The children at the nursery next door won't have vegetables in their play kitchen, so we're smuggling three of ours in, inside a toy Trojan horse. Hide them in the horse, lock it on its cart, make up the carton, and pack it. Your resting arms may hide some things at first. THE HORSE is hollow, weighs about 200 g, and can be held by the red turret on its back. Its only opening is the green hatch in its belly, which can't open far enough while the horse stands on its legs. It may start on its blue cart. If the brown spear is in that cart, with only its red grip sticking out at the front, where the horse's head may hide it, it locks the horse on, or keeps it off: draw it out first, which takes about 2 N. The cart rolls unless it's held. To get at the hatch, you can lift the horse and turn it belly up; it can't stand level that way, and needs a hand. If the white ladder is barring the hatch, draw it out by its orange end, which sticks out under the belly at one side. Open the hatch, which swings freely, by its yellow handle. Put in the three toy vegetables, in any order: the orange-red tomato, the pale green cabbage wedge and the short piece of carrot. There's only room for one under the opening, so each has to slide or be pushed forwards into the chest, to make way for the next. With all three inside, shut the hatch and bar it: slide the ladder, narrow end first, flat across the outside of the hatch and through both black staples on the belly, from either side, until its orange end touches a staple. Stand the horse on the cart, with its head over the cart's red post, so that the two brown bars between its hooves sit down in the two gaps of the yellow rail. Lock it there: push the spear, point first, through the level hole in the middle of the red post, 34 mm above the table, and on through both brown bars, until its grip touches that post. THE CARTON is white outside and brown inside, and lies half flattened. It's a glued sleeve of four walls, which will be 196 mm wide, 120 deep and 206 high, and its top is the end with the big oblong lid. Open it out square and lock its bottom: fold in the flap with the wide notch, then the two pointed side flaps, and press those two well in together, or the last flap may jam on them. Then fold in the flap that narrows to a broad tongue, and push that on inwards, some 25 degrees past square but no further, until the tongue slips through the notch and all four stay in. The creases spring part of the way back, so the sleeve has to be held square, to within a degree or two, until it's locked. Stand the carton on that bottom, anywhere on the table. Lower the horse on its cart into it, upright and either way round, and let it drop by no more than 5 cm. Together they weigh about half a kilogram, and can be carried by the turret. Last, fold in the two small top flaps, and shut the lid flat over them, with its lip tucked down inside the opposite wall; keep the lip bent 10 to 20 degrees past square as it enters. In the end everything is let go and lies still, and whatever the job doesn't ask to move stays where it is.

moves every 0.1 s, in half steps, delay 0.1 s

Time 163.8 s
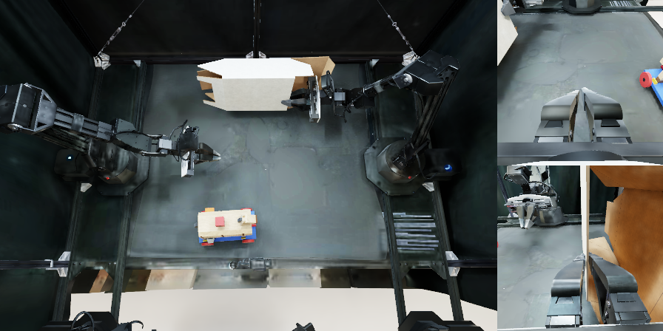C572 R528727375400499499499500600003 L480733331588547500500499600000

R501562485490500497498 L500508500
R501562485492500497498 L501508502
R502552489493500498498 L501508502
R502544493493500498498 L501508502
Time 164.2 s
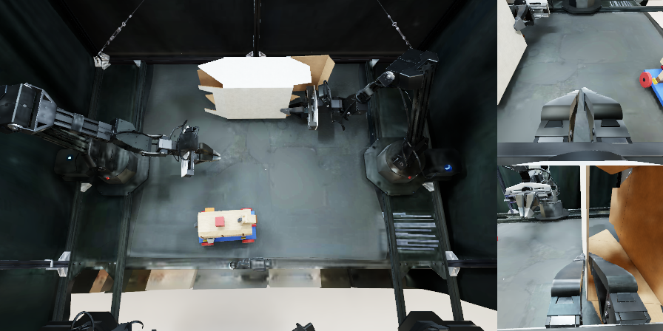C572 R529737373400499499499503600003 L480733331588547500500499600000

R500536494 L500508500
R499526496 L503508501
R498520494 L501508502
R498514494 L501508502
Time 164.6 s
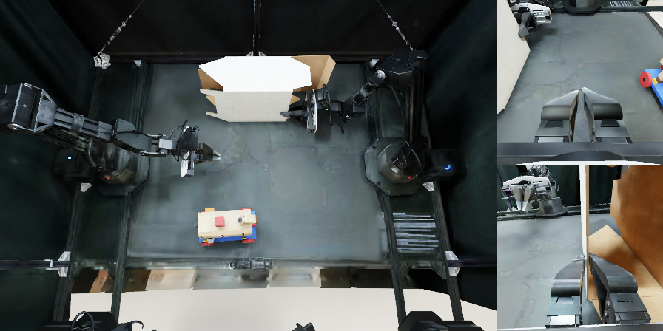C572 R529739373400499500500504600003 L480733331588547500500499600000

R498512494 L501508502
R498512494 L500508500
R498512494 L501508502
R498512494 L501508502
R498512494 L501508502
R498512494 L500508500
R497512493 L500508500
R498512494 L503508501
R498512494 L501510502
R498514494 L501508502
R498512494 L503506501
R498512494 L500508500
R498512494 L501508502
R498512494 L502508499
R498512494 L500508500
R499512496 L501508502
R498512494 L503508501
R498512494 L500508500
R498512494 L500508500
R498512494 L503508501
R498512494 L501508502
R498512494 L500508500
R497512493 L501508502
R498516494499498498498 L497514516500494500500
R499522492503498497498 L493518533500488500500
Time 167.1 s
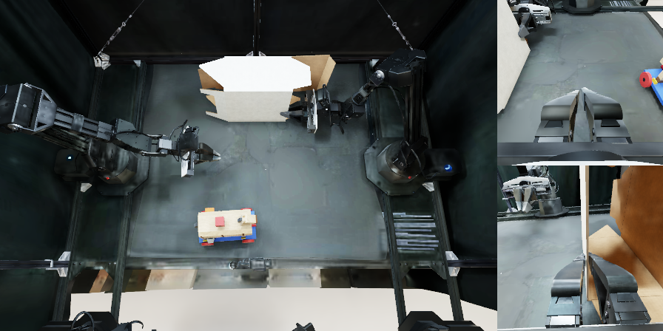C572 R529739373400498500499503600003 L480733332588547501499499600000

R499520492 L487528556498480501500
R500518494 L481536574499474503500
R499518492 L477542579499472503500
R498518494 L475546580499472503500
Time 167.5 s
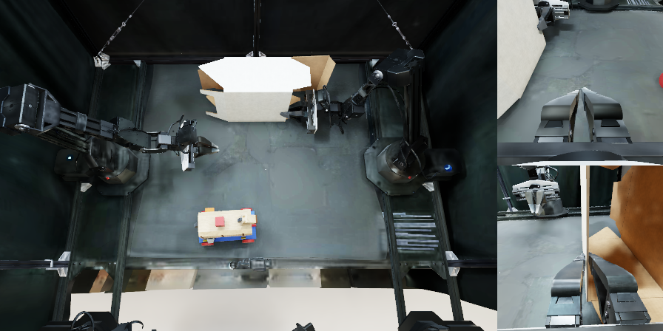C572 R529739373400497499499501600003 L477738344587548514485499599000

R500518494 L475546580499472503500
R500518494 L476544578499472503500
R500520494 L473542576497472503500
R500520494 L473542576497472503500
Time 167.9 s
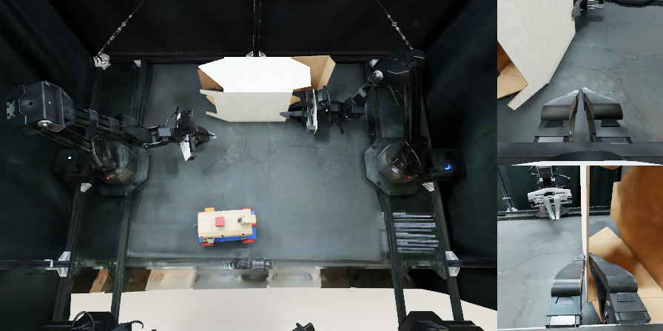C572 R529739373400497499499501600003 L473743355583549526471499596000

R500518494 L474542578499472503500
R500518494 L475540576499474503500
R500518494 L484526570500476500500
R500518494 L492512563501480497500
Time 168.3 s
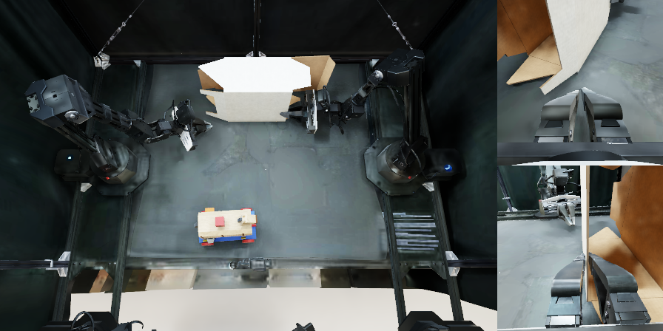C572 R529739373400497499499501600003 L469749368577551538456499590000

R500518494 L500506558502482495500
R500518494 L507504559504484494500
R500518494 L513504557503486492500
R500518494 L521502556505488492500
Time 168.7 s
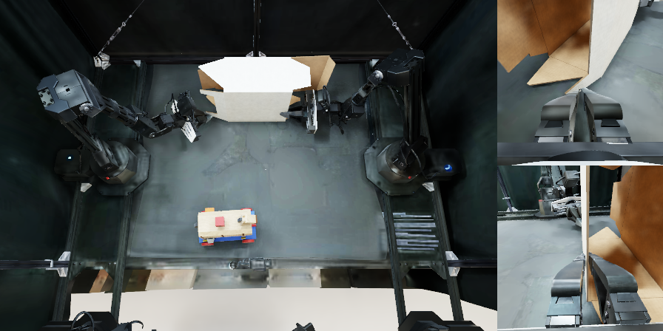C572 R529739373400497500499501600003 L470750377575548545449499586000

R500518494 L530500551505492492500
R500518494 L535502547505494492500
R500518494 L542500542505496492500
R500520494 L548500535505498492500
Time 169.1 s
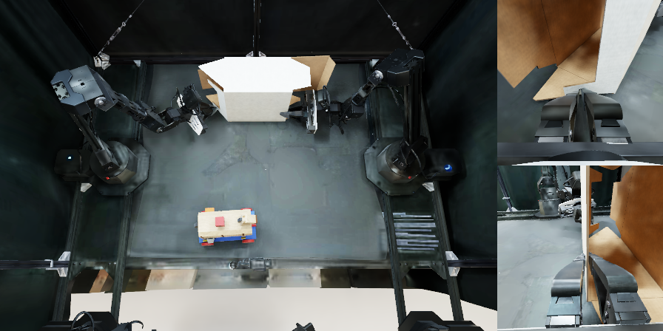C572 R529739373400497500500501600003 L475750385575544549446499584000

R500518494 L549500527505500492500
R500518494 L549498518505502492500
R500518494 L545498511504504494500
R500518494 L542498503504504494500
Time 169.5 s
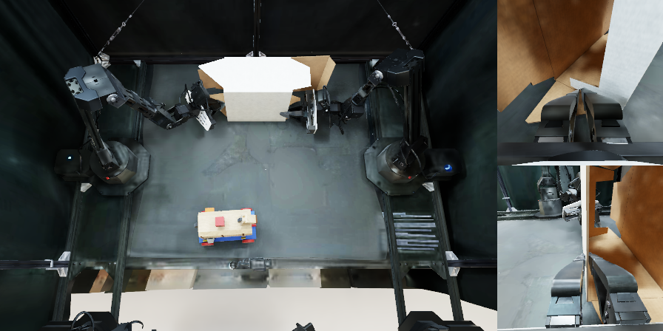C572 R529739373400497500500501600003 L482750389577541549446499584000

R500520494 L532498501502504495500
R500518494 L526500496502504495500
R500518494 L520498497
R500520494 L516498496
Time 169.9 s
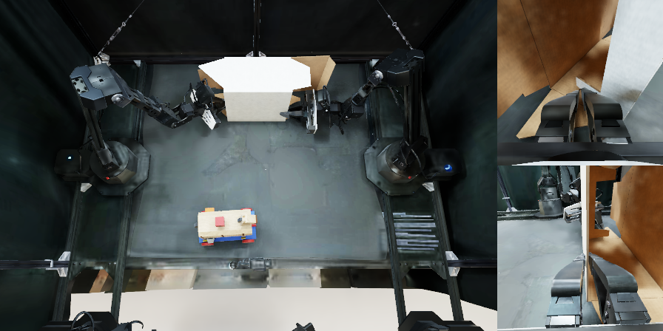C572 R529739373400497500500501600003 L485750389578540549447499585000

R500520494 L513498495
R500518494 L511498494
R500518494 L486490486503500497500
R500518494 L459484477504498494500
R500518494 L429462469505496492500
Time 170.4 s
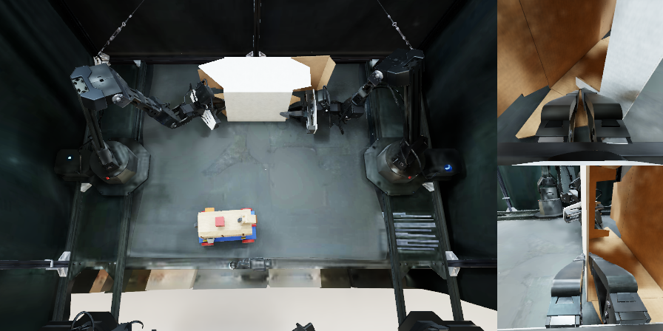C572 R529739373400497500500501600003 L481749387578538549447499585000

R500518494 L407448469507492489500
R500520494496498495498 L423416484511492485500
R500518494 L445396502513490482500
R500520494 L466386511514490480500
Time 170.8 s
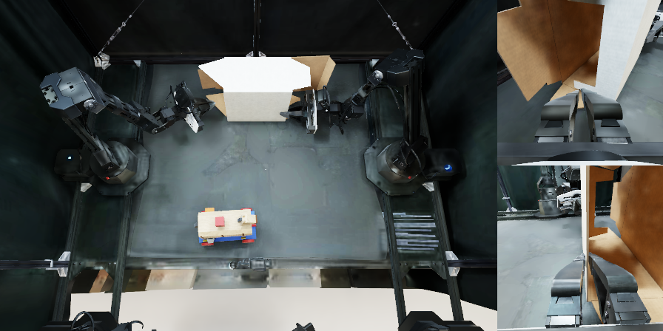C572 R528739373400497500500501600003 L471735384579529553444499583000

R500518494 L473386512514492482500
R500518494 L475382514514492482500
R500518494 L476382516514492482500
R502518493498498494498 L497400531511492485500
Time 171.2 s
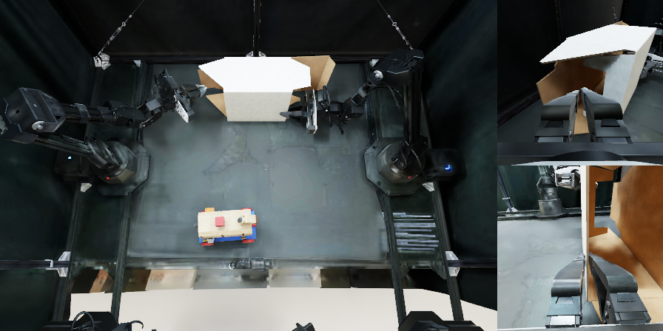C572 R528739373400497500500501600003 L467714385580515559441499581000

R500518494498498494498 L515414550510490488500
R500518494498498494498 L528454558506492493500
R500520494496498495498 L535484559503492497500
R500518494498498494498 L524524540
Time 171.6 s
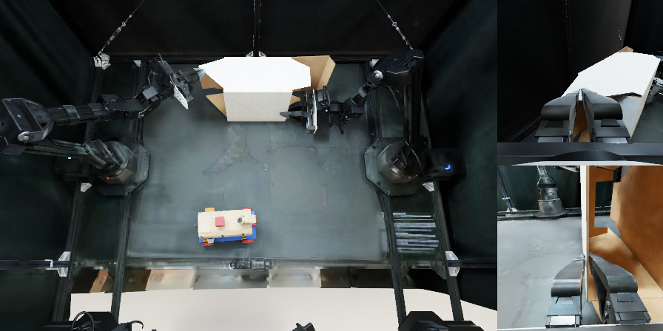C572 R528739373400497499499501600003 L470705394577510563437499578000

R500518494 L512544519500498500500
R500518494498498494498 L510552509497500503500
R502518493496498495498 L513560506492502507500
R500518494498498494498 L524560502491504510500
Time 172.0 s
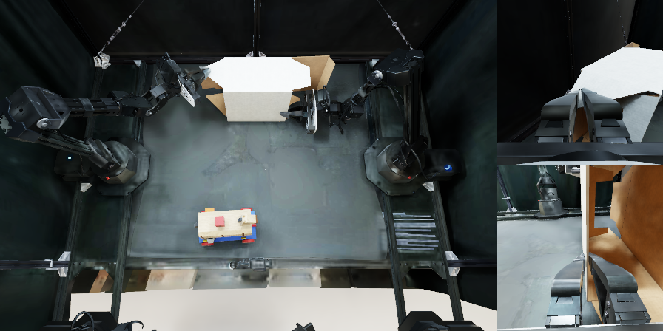C572 R528739373400497499499501600003 L472712395577512562438498578000

R500518496 L534554500493504509500
R500518494498500494498 L548542501494506507500
R500518494 L557532498494508507500
R500518494496498495498 L561518496496510506500
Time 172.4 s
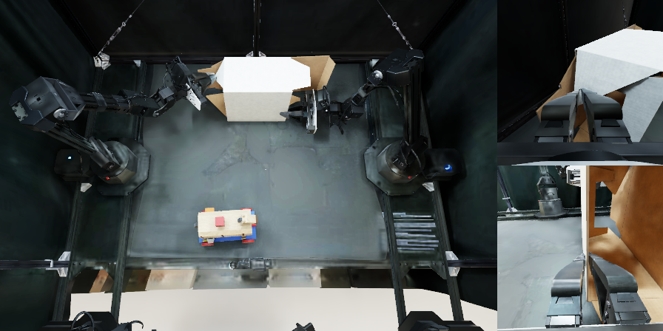C572 R528739373400497500500501600003 L478719396578519560439499580000

R502520493498498494498 L561512496497510503500
R502518493498498494498 L554504497498508501500
R502518493496498495498 L549500494500508500500
R502518493496498495498 L540498493502508499500
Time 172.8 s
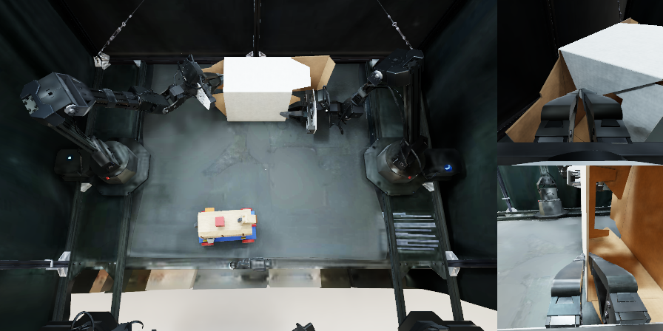C572 R528739373400497500500501600003 L485721397580523556443499582000

R502518493498498494498 L532498494
R500518496498498494498 L525496493
R500518494498498494498 L521496492
R502518493498498494498 L519496493
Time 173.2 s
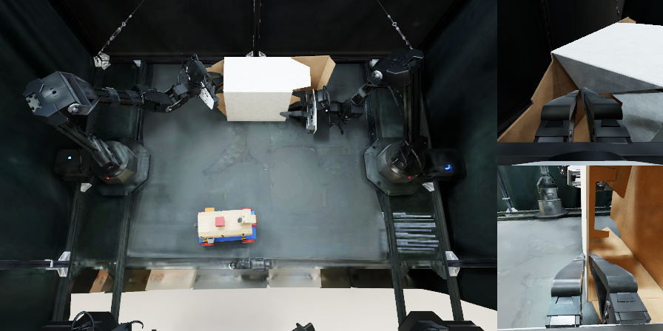C572 R528739373400497500500501600003 L487721397580523556443499582000

R502518493498498494498 L518496491
R500518496498498494498 L504504488499502498500
R502518493498498494498 L492512484
R502518493498498494498 L473524478498500501500
R502518493498498494498 L455530478498496501500
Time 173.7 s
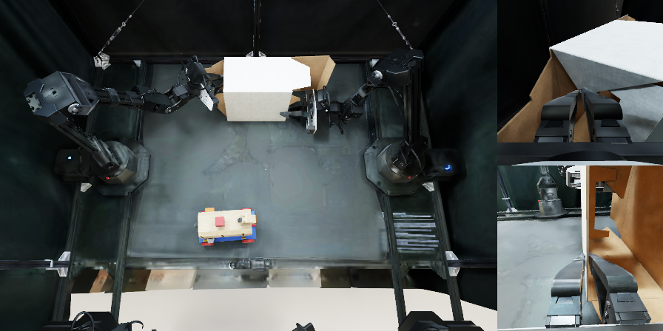C572 R528739373400497500500501600003 L485723395580524555444498583000

R502520493496498495498 L448528481
R502520493496498495498 L448526486500494500500
R500518494498498494498 L453522490
R500518494498498494498 L461518493500494500500
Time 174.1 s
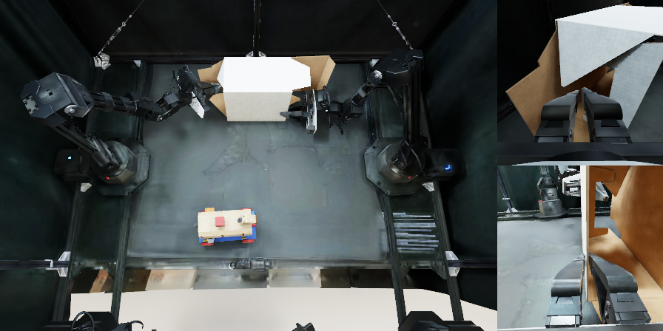C572 R528739373400497500500501600003 L476728391578526556442499581000

R500518496498498494498 L471512496
R500518496498500494498 L480508497
R502520495497500493498 L485506501
R502520493495498493498 L493502503
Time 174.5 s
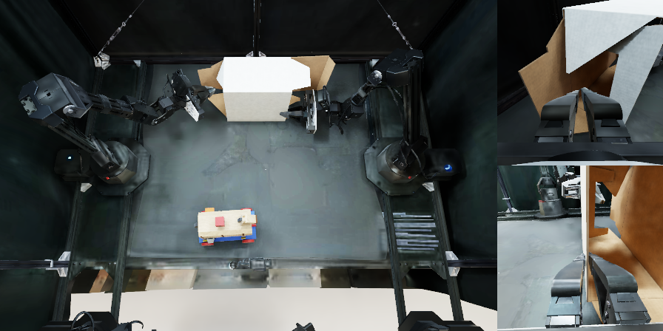C572 R528739373400497500499501600003 L473730390578527557441499581000

R502520493495498493498 L495502504
R502520493498498494498 L497500503
R502520493497498493498 L494502502
R500518494498498494498 L494502502
R500520494498498494498 L497500503
R502520493495498493498 L495500504
R502520495495500493498 L497502503
R500516494498498494498 L497502503
R501518491498498494498 L496502501
R502518493498498494498 L497502503
R502520493495498493498 L497502503
R502520493495498493498 L497502503
R502518495496500495498 L497502503
R500520494496498495498 L497500503
R501518491498498494498 L496504501
